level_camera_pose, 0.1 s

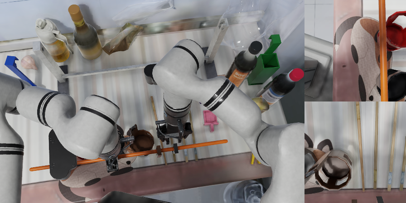R 57 729 134, 2 98 -21, 99 1 14, 26. L -101 715 84, -5 100 -4, -15 3 99, 10. Camera 892, 0 95 31, 100 0 0
R514682283502598479599501514026 L475679271495600496485503599010

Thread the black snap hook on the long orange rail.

L475679271495600496485503599000
